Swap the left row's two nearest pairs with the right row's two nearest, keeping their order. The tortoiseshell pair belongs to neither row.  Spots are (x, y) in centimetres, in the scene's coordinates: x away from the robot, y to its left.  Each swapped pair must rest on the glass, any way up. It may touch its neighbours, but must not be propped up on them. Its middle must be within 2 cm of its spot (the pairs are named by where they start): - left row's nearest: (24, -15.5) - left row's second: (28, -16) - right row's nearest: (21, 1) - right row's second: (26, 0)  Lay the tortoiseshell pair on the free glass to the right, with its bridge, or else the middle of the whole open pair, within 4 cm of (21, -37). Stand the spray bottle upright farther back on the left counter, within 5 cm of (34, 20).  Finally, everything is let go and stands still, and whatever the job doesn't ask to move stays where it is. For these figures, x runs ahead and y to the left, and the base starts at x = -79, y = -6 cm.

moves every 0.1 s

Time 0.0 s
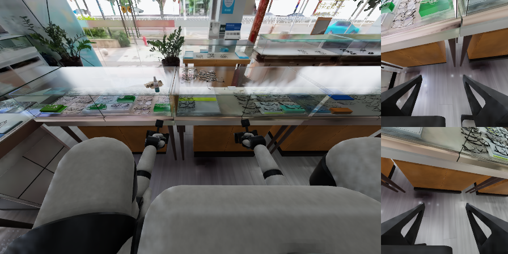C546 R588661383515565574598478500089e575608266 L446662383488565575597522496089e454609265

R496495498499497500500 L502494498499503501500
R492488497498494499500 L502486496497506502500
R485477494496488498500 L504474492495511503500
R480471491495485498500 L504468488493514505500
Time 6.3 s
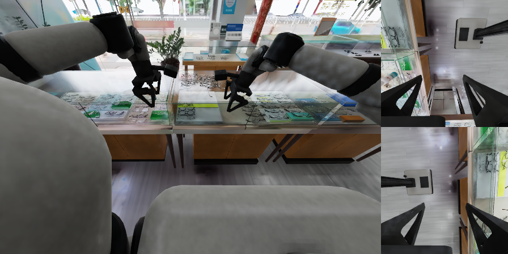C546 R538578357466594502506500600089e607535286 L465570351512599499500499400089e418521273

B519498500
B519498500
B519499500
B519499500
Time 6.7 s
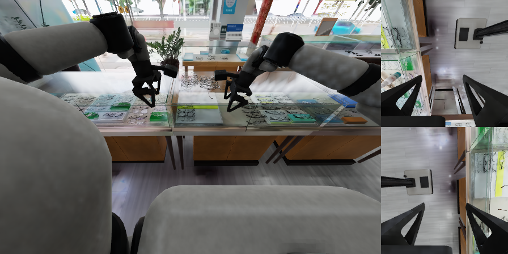C545 R537575357466594502506500600089e605532287 L464566352512599499500499400089e416518274

B519499500
B519499500
B519499500
B519499500
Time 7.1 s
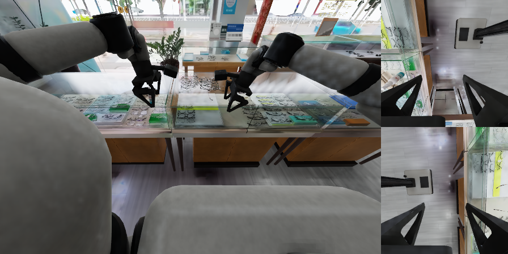C545 R538572359466594502507500600089e606529288 L465564354512599499500499400089e417515276

B519499500
B519499500
B520498500
B520498500
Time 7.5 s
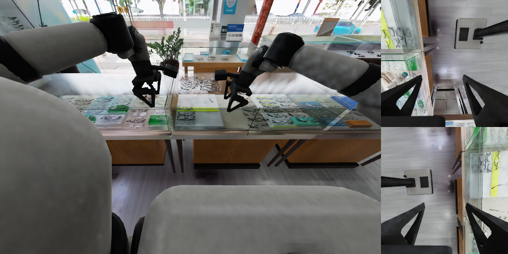C545 R538574358466594502506500600089e606531287 L465566352512599499500499400089e417517274

B520498500
B519499500
B519499500
B519499500
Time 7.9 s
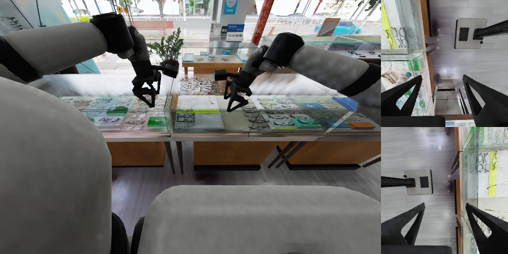C545 R538576358466594502506500600089e606533288 L465568353512599499500499400089e417519275

B519499500
B519499500
B519499500
B519499500
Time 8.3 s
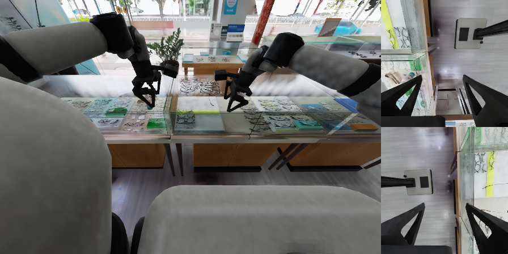C545 R538572355466594502506500600089e606529285 L465564350512599499500499400089e417515272

B519498500
B519498500
B519498500
B519499500
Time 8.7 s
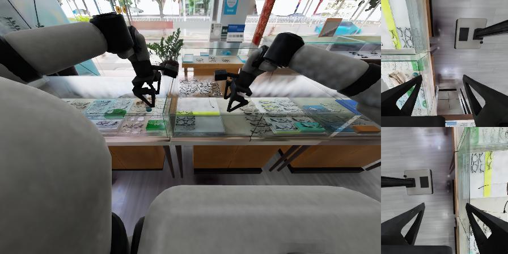C546 R540578358466594502506500600089e609535288 L467570352512599499501499400089e420521274

B519499500
B519499500
B520499500
B520499500
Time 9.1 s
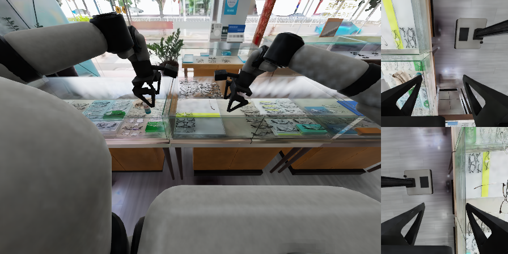C545 R538574358466594502505500600089e607531288 L465566352512599499501499400089e418517273

B520499500
B519499500
B519499500
B519498500
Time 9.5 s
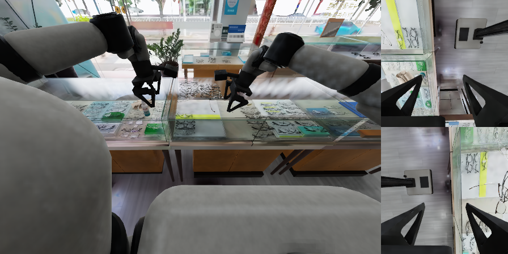C545 R537576357466594502506500600089e605532287 L464567351512599499500499400089e417519273

B519498500
B519498500
B519499500
B519499500
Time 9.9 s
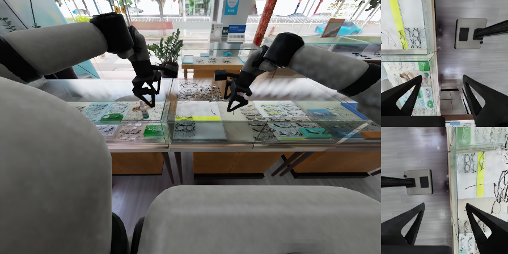C545 R539575358466594502506500600089e608531288 L466566353512599499500499400089e418517275

B519499500
B519499500
B519499500
B519499500
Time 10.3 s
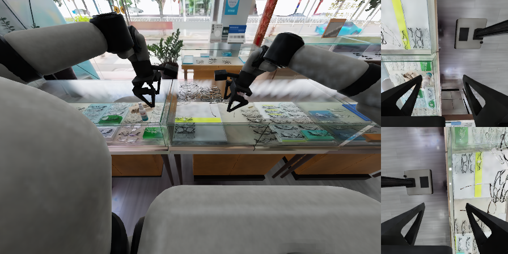C546 R537576357466594502506500600089e606532287 L465567351512599499500499400089e417519273

B519499500
B519499500
B520498500
B520498500
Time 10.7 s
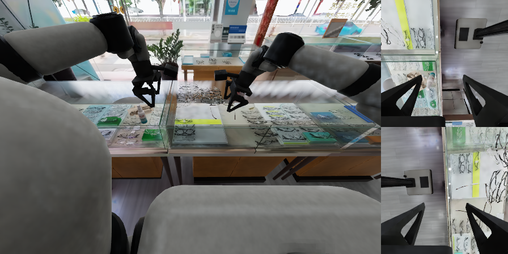C545 R537575358466594502506500600089e605532288 L464567353512599499500499400089e416518275

B520498500
B519499500
B519499500
B519499500
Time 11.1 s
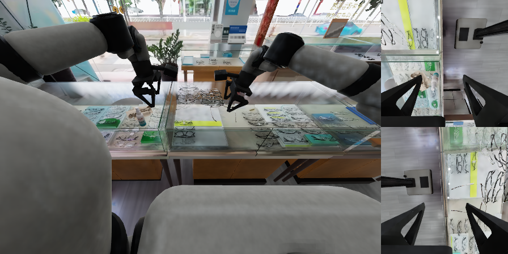C545 R537573359466594502507500600089e605530289 L464565354512599499500499400089e416516277

B519499500
B519499500
B519499500
B519499500
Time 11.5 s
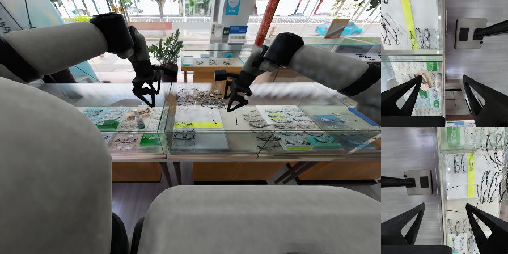C545 R539573358466594502506500600089e608530288 L467565353512599499500499400089e419516275

B519498500
B519498500
B519498500
B519499500
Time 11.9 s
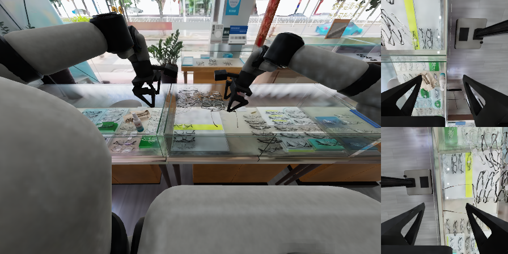C545 R537570360466594502506500600089e605527290 L464561355512599499500499400089e416513277

B519499500
B519499500
B520499500
B520499500
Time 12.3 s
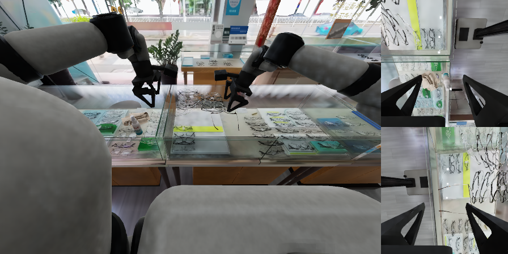C545 R538575357466594502506500600089e607531286 L466566352512599499500499400089e418518274

B520499500
B519499500
B519499500
B519498500
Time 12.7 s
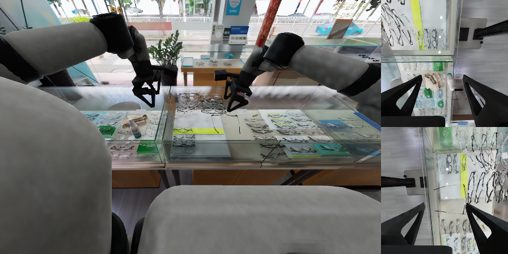C546 R538580360466594502505500600089e607536290 L465571354512599500501499400089e418523275

B519498500
B519498500
B519499500
B519499500
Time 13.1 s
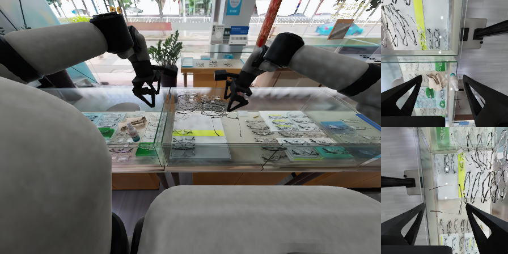C546 R539575356466594502507500600089e607532285 L466566351512599499500499400089e418518273

B519499500
B519499500
B519499500
B519499500
